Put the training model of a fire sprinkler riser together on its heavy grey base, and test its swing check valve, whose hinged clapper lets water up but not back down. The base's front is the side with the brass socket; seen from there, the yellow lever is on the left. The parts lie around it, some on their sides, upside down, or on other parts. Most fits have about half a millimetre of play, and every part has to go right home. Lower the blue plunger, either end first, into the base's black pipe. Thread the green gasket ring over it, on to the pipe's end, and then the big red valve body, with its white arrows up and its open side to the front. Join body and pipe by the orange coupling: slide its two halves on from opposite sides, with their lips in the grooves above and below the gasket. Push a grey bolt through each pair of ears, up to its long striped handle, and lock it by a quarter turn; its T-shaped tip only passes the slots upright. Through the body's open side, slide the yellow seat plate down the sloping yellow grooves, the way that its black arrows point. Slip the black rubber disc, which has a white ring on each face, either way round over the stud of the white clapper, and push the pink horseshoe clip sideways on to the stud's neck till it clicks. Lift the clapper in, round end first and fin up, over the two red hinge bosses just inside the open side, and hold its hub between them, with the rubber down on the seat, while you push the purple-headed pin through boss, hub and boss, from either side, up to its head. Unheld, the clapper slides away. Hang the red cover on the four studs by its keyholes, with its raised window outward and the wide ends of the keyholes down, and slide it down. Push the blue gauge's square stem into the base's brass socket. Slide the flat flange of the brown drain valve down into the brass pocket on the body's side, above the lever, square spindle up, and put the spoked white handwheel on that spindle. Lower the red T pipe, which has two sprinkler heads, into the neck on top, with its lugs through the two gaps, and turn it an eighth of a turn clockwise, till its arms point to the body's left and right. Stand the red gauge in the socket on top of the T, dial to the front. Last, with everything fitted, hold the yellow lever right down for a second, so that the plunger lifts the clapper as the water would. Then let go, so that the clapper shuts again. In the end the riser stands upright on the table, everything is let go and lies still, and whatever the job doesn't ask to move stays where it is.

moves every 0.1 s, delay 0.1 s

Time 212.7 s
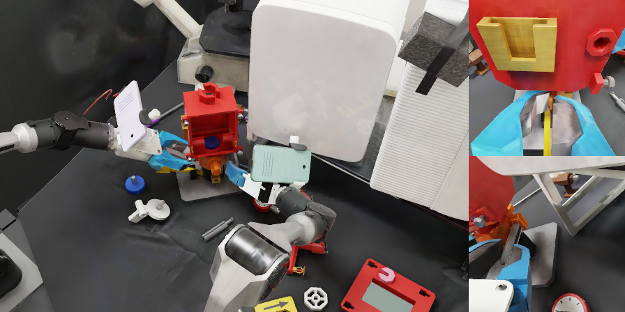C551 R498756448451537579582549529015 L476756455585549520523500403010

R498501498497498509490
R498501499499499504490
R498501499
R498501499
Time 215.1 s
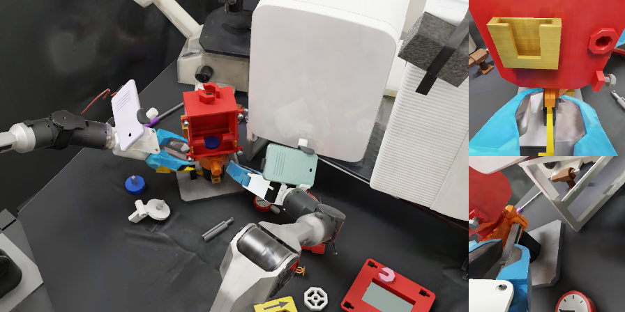C551 R498756448447534578578556528015 L474756456584549521524500403021

L499499496
L500499497
L500499497
L500499497
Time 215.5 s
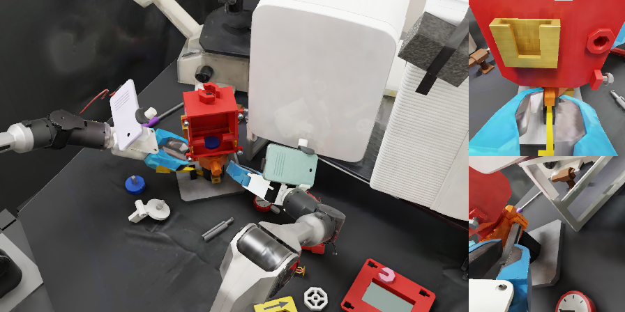C551 R498756448447534578578556528015 L474755455584549521524500403021

L500499498
hold
hold
hold
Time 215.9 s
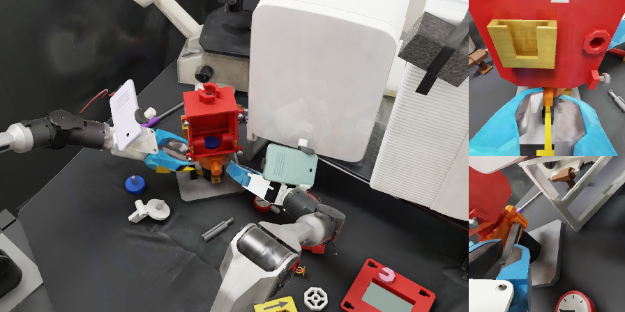C551 R498756448447534578578556528015 L474755455585549520523500403021

hold
L500500500500500500479
L500500500500500500479
L500500500500500500492
L500500500500500500491
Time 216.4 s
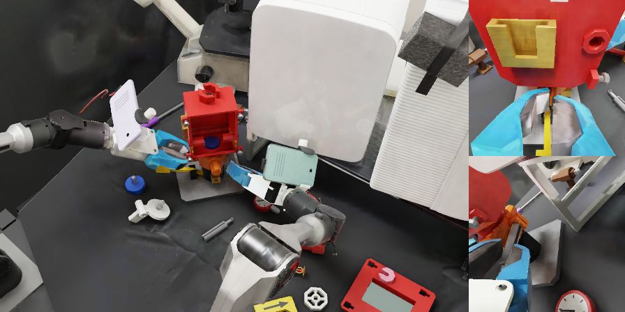C551 R498756448447534578578556528015 L474755455585549520523500403009

L500500501500500500491
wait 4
R500500500500500500514
R500500500500500500511
R500499500500500500507
R502497502
R502495503
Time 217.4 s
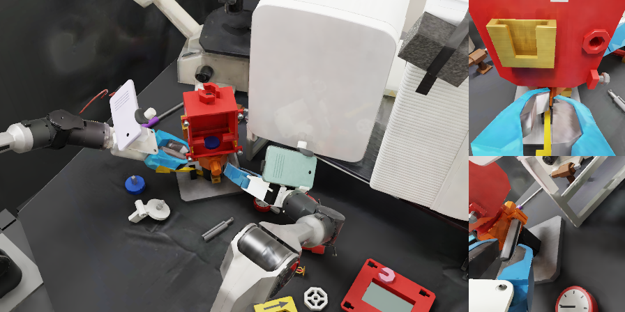C551 R498758447447535577577557528025 L474755455585549520523500403009

R502495503
R506497489500501498500
R510498475500502497500
R507492469500499492500
R504485469501496487500
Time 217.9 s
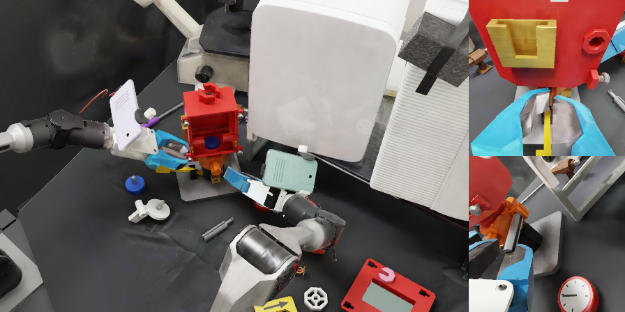C551 R499758441448537577579556527025 L474755455585549520523499403009

R493486475502491483500
R484492479503487482500
R480500481503484482500
R477505481503483482500
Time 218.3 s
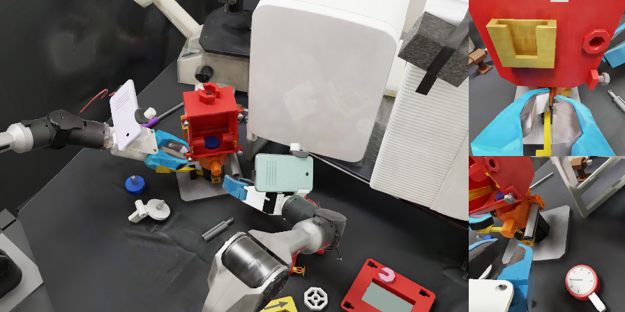C551 R497754435447544572583542536025 L474755455585549520523499403009

R477506482504482481500
R479505483505482481500
R480506483505482482500
R482508483505482482500
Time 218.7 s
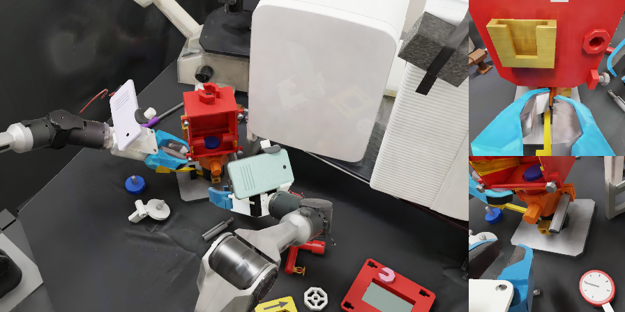C551 R487757429442554561580523556025 L474755455585549520523499403009

R484508483505481483500
R485509483505481483500
R486508483506481483500
R488507484507481483500
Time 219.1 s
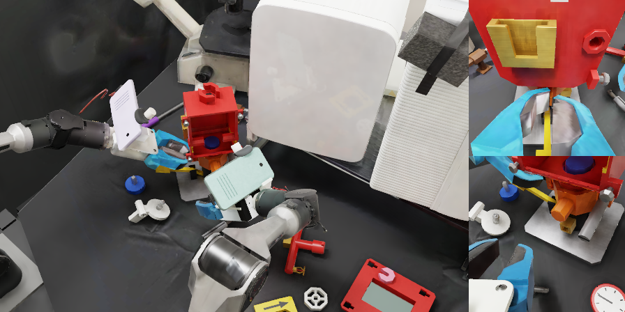C551 R481760423440562550568507573025 L474755455585549520523499403009

R489507485507480483500
R490509484506480484500
R492509484506480484500
R493508485507480484500
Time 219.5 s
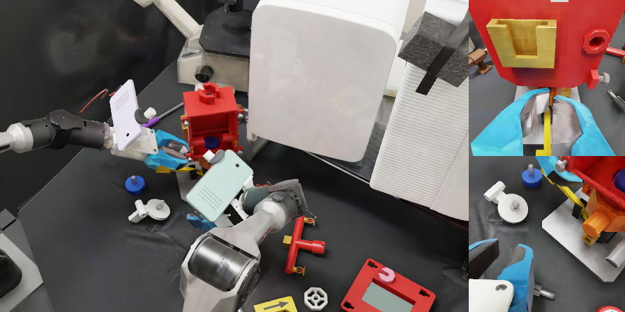C551 R477763418440570540550493586025 L474755455585549520523499403009

R494507485507479485500
R495507486507479485500
R496507486507479485500
R497507486507479486500
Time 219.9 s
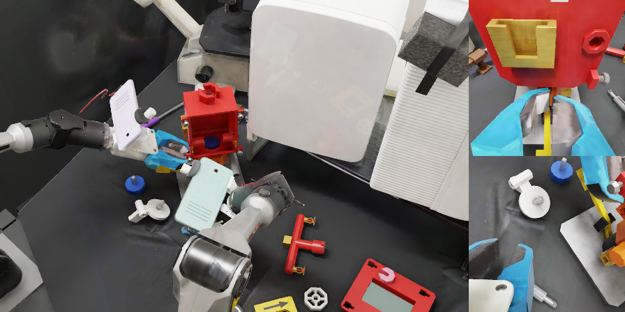C551 R474766413442576531530484594025 L474755455585549520523499403009

R498507487507479486500
R499507487507478486500
R499506487507478487500
R500506488507478487500
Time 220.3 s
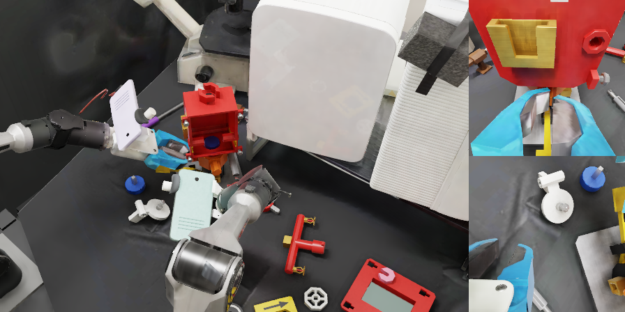C551 R472769408447582521500475597025 L474755455585549520523499403009

R501505489507478487500
R501505489507477487500
R502505490507477488505
R503504491507477488505
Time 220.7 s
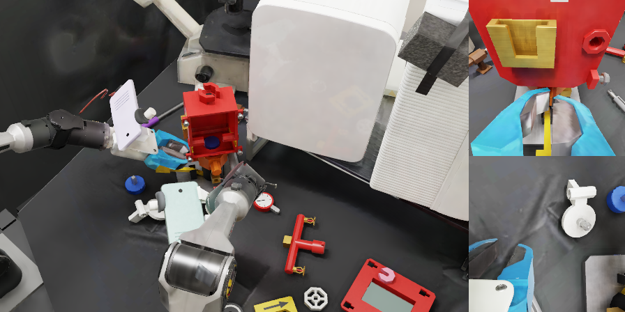C551 R471771404453587514476472593026 L474755455585549520523499403009

R504504492507477488500
R504503492506477488500
R505503493506477488500
R505502494506477488500
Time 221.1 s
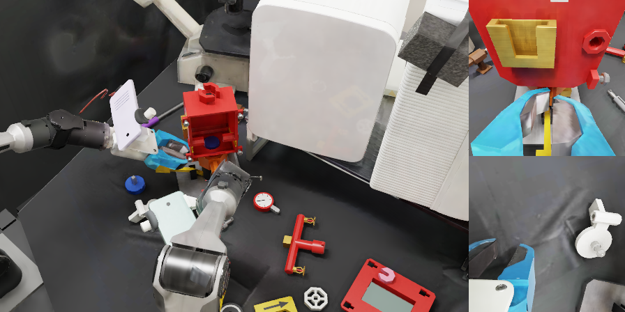C551 R471773400462592506447473581029 L474755455585549520523499403009

R505501495506476489500
R506501495506476489500
R506501496506476489500
R506501496506476489500
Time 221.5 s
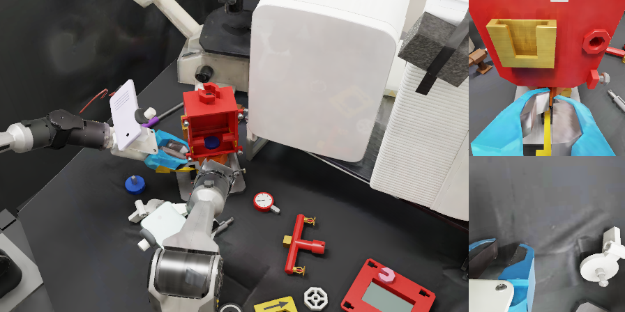C551 R471774397470595501428476565029 L474755455585549520523499403009

R505499499505483493500
R505498503504491496500
R504497505503496498500
R503497505503498498500
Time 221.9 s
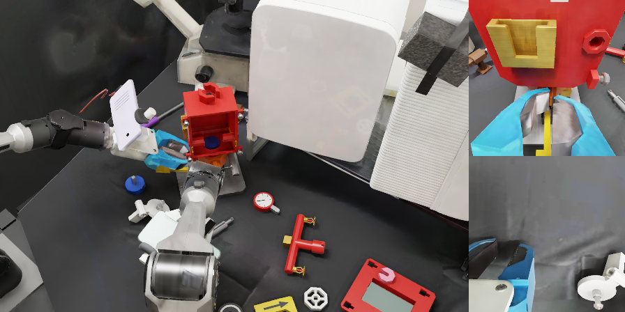C551 R472774396475597499417480552029 L474755455585549520523499403009

R503497505503499499500
R503497505503499499500
R503498505503499499500
R502499504
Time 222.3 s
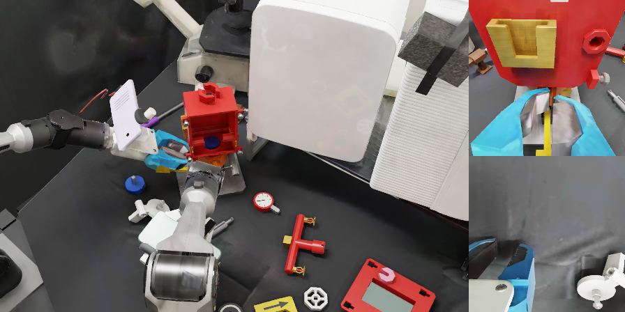C551 R472774396476597499416480551029 L474755455585549520523499403009

R501500504
R501500503
R500500502
hold
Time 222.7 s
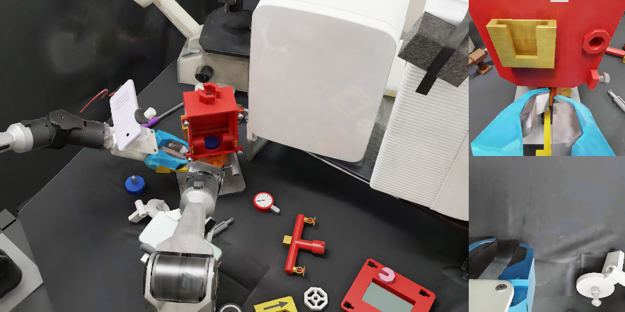C551 R472773396476597500416479550029 L474755455585549520523499403009

hold
R501501499501493497500
R502501497502485494500
R503501496502479492500
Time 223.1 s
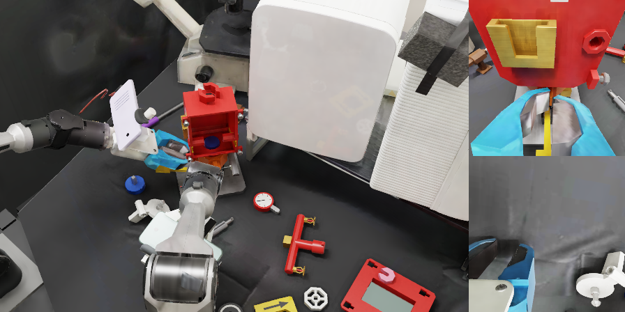C551 R473774396478598500414480547029 L474755455585549520523499403009

R504501496502477491500
R504501496502477491500
R504500496502477490500
R504500497502477490500
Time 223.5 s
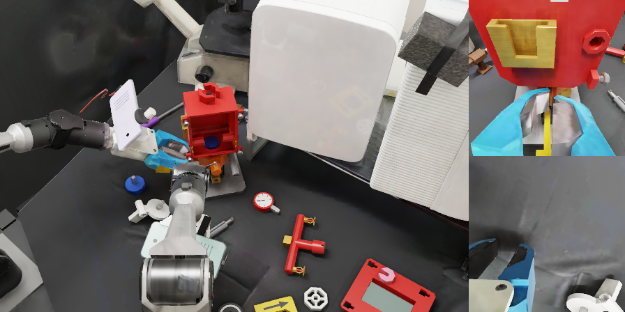C551 R474774395489599498402490519029 L474755455585549520523499403009

R504499499501477491500
R504499500501477491500
R504498500501477491500
R504498500501477490500
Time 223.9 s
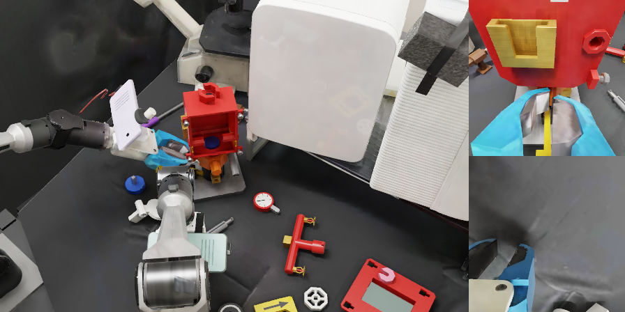C551 R475774395498600498400498496029 L474755455585549520523499403009

R504498500501477490500
R504498500500477490500
R504497501500477490500
R504496502500477490500
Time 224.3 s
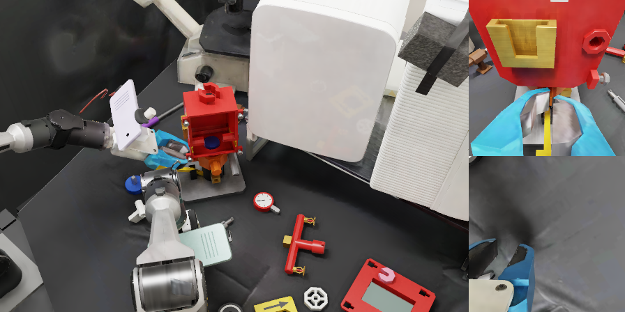C551 R476773395510600499405509470029 L474755455585549520523499403009

R504496503500477490500
R503496503500478490500
R503496503499478490500
R503496504499478489505
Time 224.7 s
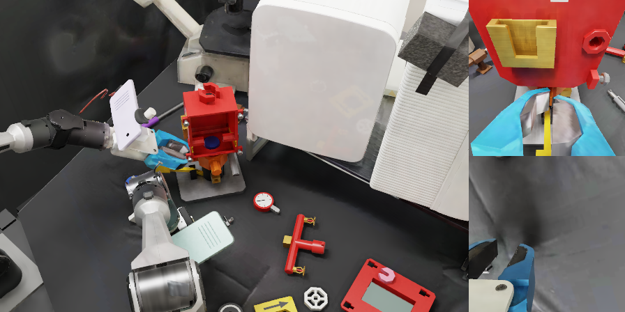C551 R477772395521598503420519444029 L474755455585549520523499403009

R503495505499477489505
R503495505499478489500
R503494505499478489500
R502494505499478488500
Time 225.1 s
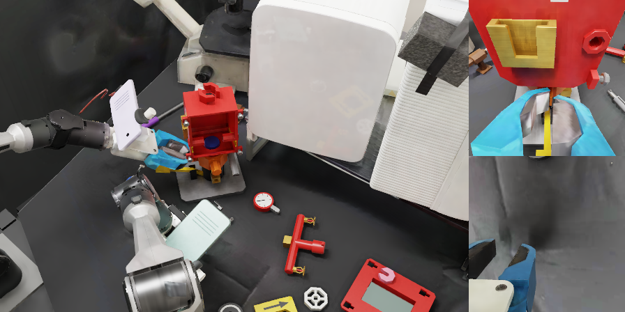C551 R478771397531595508440526425033 L474755455585549520523499403009

R502494506499478488500
R501493507499478488500
R501493507498479488500
R500493508498479488500
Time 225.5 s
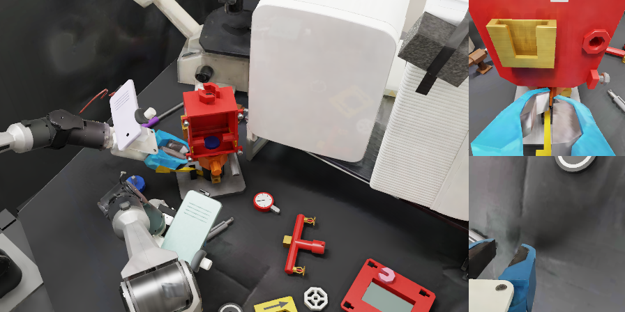C551 R478769399538591515461530413033 L474755455585549520523499403009

R500493508498479487500
R501494507498479486500
R501494507498479486500
R501493508498480486500
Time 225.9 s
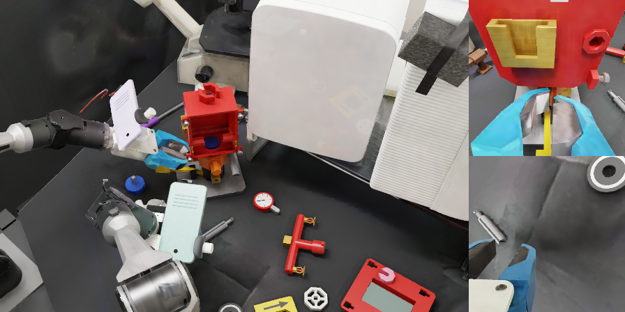C551 R477767401546585524492531405033 L474755455585549520523499403009

R500493509498480486500
R499493509498480485500
R498494509498480485500
R498495509498480484500
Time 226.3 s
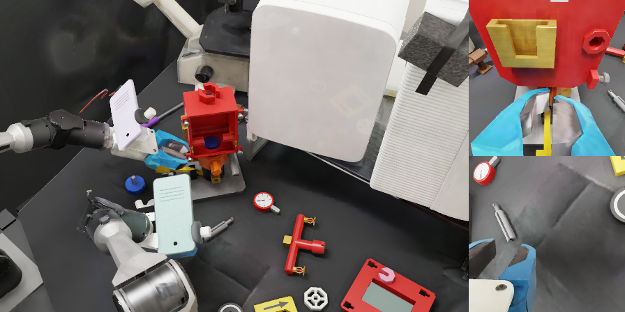C551 R477765404551580532516528405033 L474755455585549520523499403009

R498495509497481484500
R498497509497481483500
R499498509497482482500
R501501508497483481500
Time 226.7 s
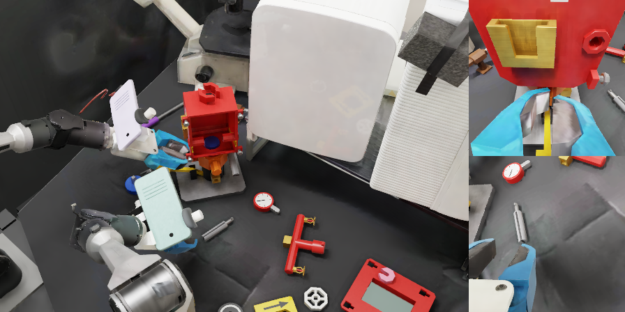C551 R476762407555572542541521411033 L474755455585549520523499403009

R502503508497483480500
R505507506498488483500
R508509504498493487500
R508510502499496491500
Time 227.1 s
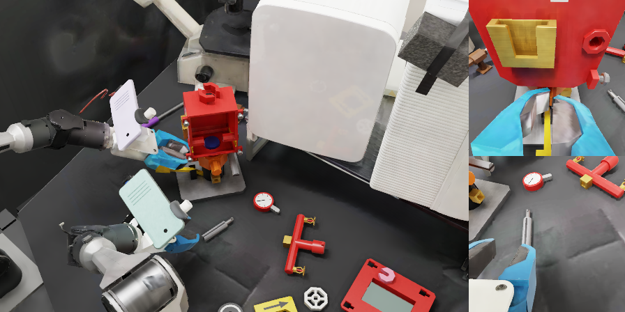C551 R476764409560562551560507420033 L474755455585549520523499403009

R508510501499498493500
R507509501500499494500
R507509501500499494500
R507508501500499494500
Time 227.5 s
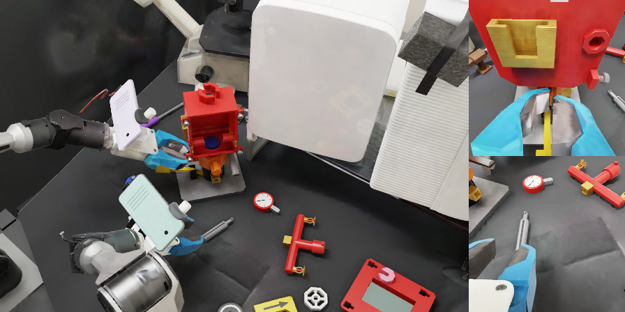C551 R478766409562559552563503422033 L474755455585549520523499403009

R506506501500499495500
R505504500500500497500
R503503500
R503502500
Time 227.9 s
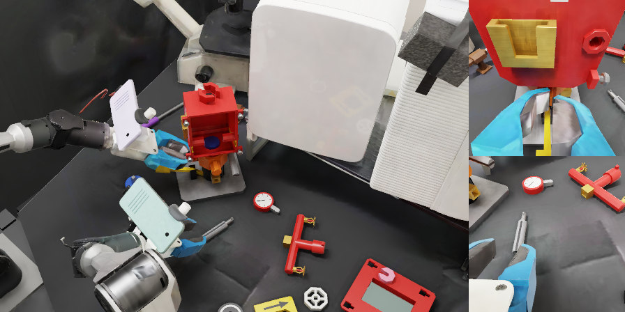C551 R479767409562558552564501423033 L474755455585549520523499403009

R503502500
R503502500
R503501500
R503500499
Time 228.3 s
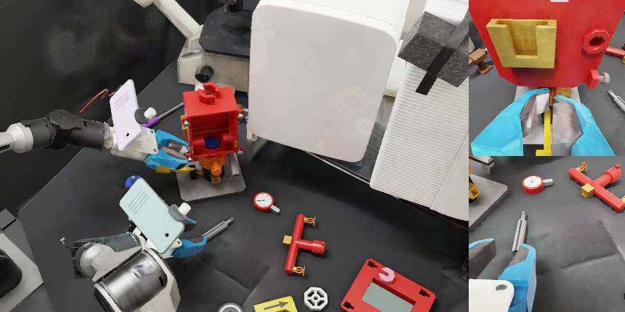C551 R479768410563558552564500423033 L474755455585549520523499403009

R502499499
R502499499
R502499500
R502498500
R502498499
hold
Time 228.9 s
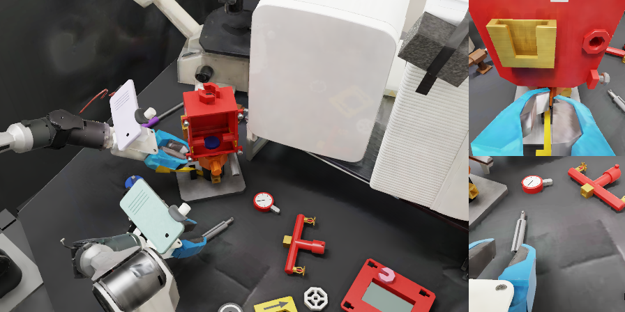C551 R480768410563557552564500423033 L474755455585549520523499403009

hold
hold
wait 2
R503506503
R505512506
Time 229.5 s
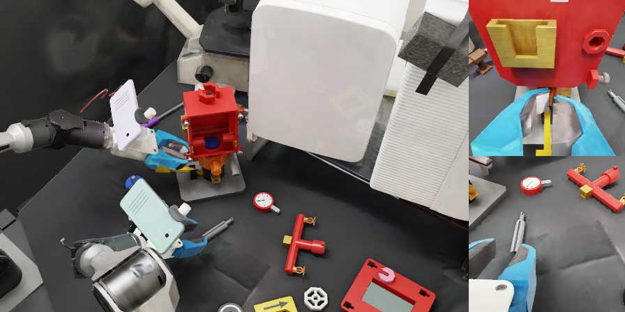C551 R480768409564557552563500423033 L474755455585549520523499403009

R505513506
R504514507
R503514507
R502513506
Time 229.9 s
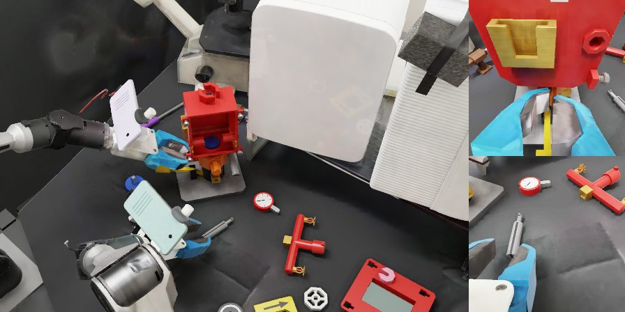C551 R482770411565556552563499423033 L474755455585549520523499403009

R502513505
R501512505
R502512505
R501512505
